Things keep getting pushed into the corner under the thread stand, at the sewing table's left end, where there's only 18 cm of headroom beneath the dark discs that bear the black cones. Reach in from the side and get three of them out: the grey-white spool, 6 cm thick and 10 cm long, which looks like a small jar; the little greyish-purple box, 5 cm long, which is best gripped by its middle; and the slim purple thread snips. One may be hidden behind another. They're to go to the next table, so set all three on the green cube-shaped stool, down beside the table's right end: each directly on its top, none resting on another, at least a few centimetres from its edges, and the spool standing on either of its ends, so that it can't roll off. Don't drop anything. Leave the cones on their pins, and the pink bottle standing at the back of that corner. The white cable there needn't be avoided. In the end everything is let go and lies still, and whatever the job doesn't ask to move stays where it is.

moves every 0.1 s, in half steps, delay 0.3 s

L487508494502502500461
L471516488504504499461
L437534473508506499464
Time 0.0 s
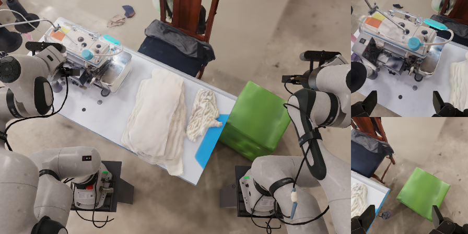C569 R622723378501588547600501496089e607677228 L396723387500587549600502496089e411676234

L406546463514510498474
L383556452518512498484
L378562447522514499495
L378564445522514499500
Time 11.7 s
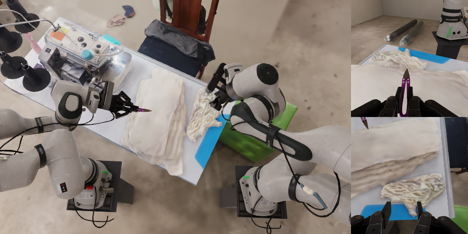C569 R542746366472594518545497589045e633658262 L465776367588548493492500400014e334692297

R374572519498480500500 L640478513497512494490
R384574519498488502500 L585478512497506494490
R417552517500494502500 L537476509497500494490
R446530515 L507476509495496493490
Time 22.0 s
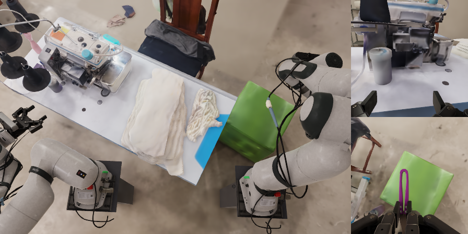C569 R650789409500597525599504486015e613652313 L335801378558525577580497441089e351726236

R564702521497520495490 L500522591510496499500e448516570
R548706517498518498490 L500512563508498503500
R541706514500516498490 L495506536505500505500
R537706513500516498490 L490498515505500505500
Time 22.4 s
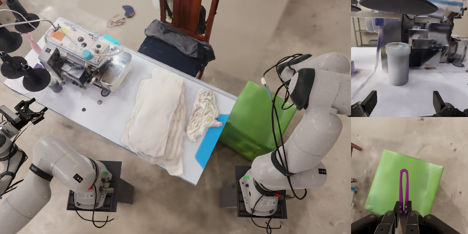C569 R663813410506597522595501470015e616664337 L331808392557521580582497443089e342736245

R533708513502516500490 L486494502505498505500e488468516
R533710513502518500490 L488494500505498505500e488462514
R531712512504518501490 L492494499503500505500
R533714513504516499490 L496500497499502506500
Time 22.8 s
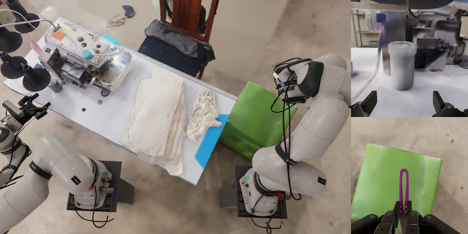C569 R668840407509598520593499463015e632683351 L332810398557520580582497443089e338737251

R531714512504516499490 L498500498497504506500
R526702514505514497490
R524688515505514497490 Le490468515
R517658521505510497490 Le492474513
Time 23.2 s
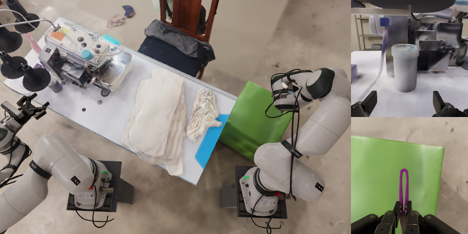C569 R671867405509598518589500455015e649708356 L331809398555518581583499444089e337734252

R515636522505508495490
R517616523505506495490 L502502498
R515606522505504495490
R511580520505502495490
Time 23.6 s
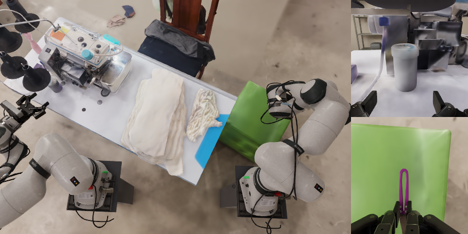C569 R672891403509598518587501451015e653731357 L331809398556520580582500443089e336730254

R508556517
R506536515
R506524515 L502496500
R502518512 L502496500
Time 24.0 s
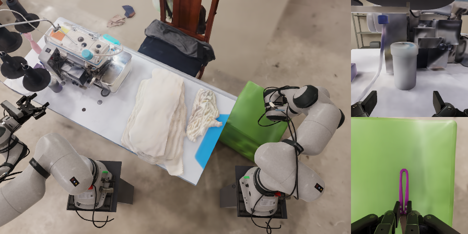C569 R674903404511598519586500450015e651743356 L331809398556521580582499443089e336729255

R501518510 L502496500
R497518504 L502496500
R498514500
R500508500
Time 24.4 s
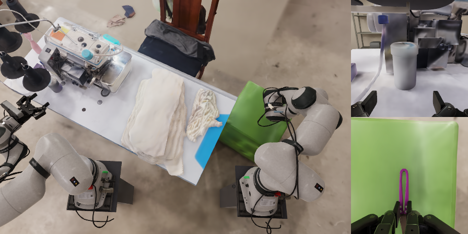C569 R674905406511597520586500450015e651746356 L331809398556520580582499443089e336729255

hold
R504498501
R502496500
hold
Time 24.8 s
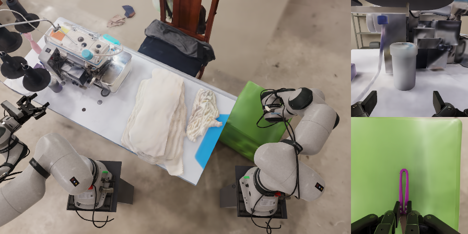C569 R674907406512597520586499450015e649748357 L331809398557520580582499442089e336729255

hold
R498498498
R498498498
R498498498
R498498498
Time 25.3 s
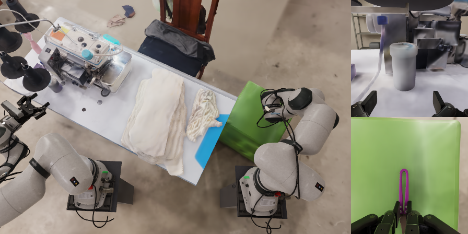C569 R674907406513597520586499449015e649749357 L331809398556520580582499443089e336729255

R498498498
R498498498
R498498498
R498498498
R496498497
R496498499
R496498499
R494498499
R496498499
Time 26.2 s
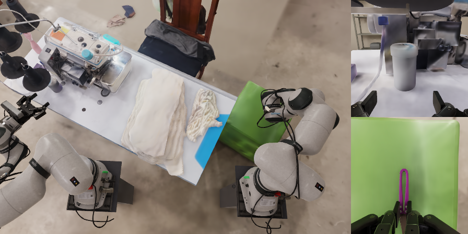C569 R675907406513597520586499449015e649748357 L331809398556519580582499443089e336729254

R496498499
R498496502
R498496502
hold
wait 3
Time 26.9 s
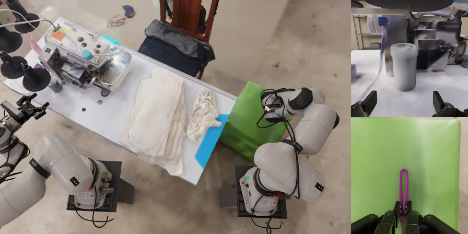C569 R674907406512597520586499449015e649748357 L331809398556519580582499443089e336729254

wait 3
R500506500 L511504520
R500510500 L523508539502500500500
R500516500 L538512564
R502518500 L542516578
R504518501 L533516569500498500500
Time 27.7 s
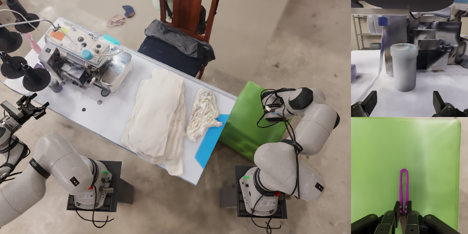C569 R674907406512597520586500449015e649748357 L331809399556519580582499443089e336730255

R504522501 L530512563e478510545
R506524501 L521510551e480500542
R508526501 L516508545
R510526501 L508508533
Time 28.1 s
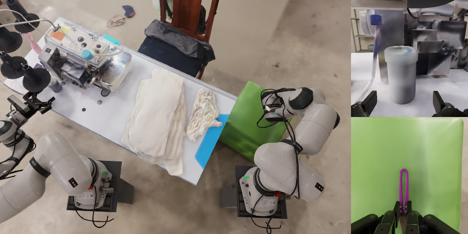C569 R673907406511597520586501450015e649748357 L338810407558517580581499441089e333733259

R512526504 L506508529
R512526504 L504508527500494502500
R513526506 L506508527500494502500e488486529
R513526506 L508508527500494502500e488484531
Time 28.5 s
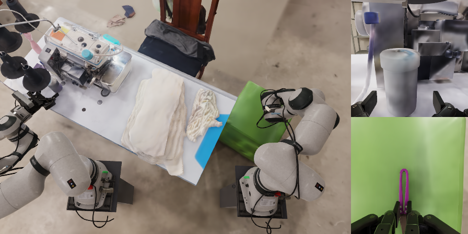C569 R672908405510598519587501450015e649748356 L341810412558517579581499441089e331734264

R513524506 L510508528
R513524506 L511512524495498503500
R513524508 L505512519495498503500
R513522508 L502512514495498503500
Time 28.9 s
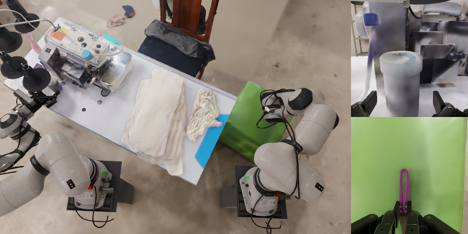C569 R672909405510598519587501450015e649749356 L342809415557515581582499442089e330734266

R515522508501502496530 L499512510495496503460e491476523
R513520506501502496530 L495510507495496503460e491476521
R513520506501502494530 L495512507495496503460
R511518508501502494521 L495514503493498505460
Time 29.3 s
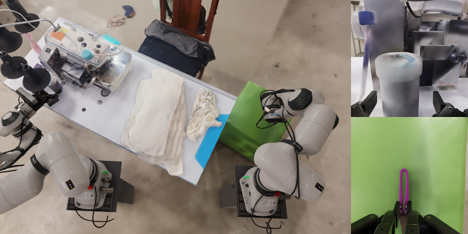C569 R672909405510598519587501450015e649750356 L344809417558515580581499442088e330734268

R509512509501502496512 L496514501493498505460
R507506509 L496514501493500505460
R505500507 L498514500493500505460
R504498503 L498514498494500503460
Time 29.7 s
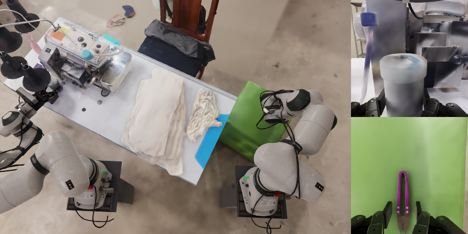C569 R673911405511598519587500450043e648751356 L344809418557514581582499443059e329734269

R502496498 L498514498
R501496494 L499514496
R499498494 L499514496
R497498495 L499514496
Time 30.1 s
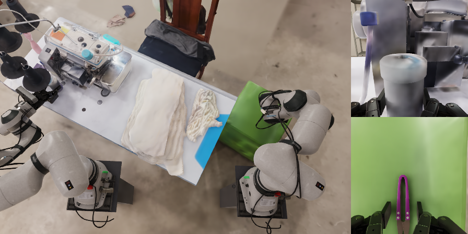C569 R674912407512597520586499450045e646753357 L344809419557516581582500442059e328731270

R497498495 L499514496
R499496496 L499514496
R499496496 L499514496
R499496496 L499514496
R498496498 L499514496
R496496497 L499514496
R496496499 L499514496
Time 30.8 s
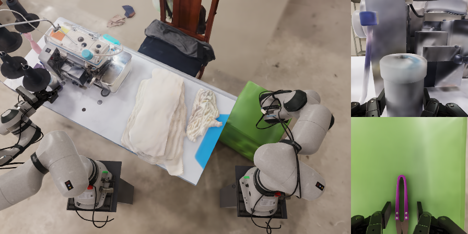C569 R674912406512597520586499449045e646753357 L344809419557517580582500442059e328730271

R496496499 L499514496
R496496499 L499514496
R496496499 L499514496
R496496499 L499514496
R498496500 L499514496
L499514496
L499514496
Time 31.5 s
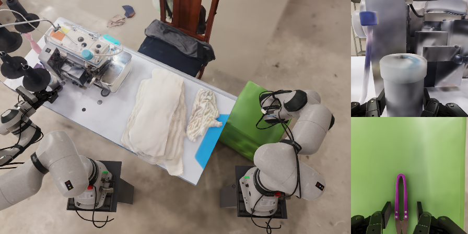C569 R674912406512597519586499449045e647753357 L344809419557517580582500442059e328730271

L499514496
L499514496
L499514496
L499514496
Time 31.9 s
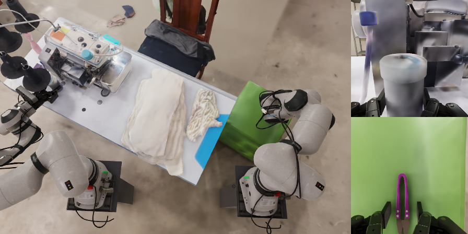C569 R674911406512597519586500449045e647752357 L344809419557517580582500442059e328730271

L499514496
R500484502 L490504483
R500466502 L480496471
R502444500 L467490449
R504426499 L455482429
R503384496 L448476410
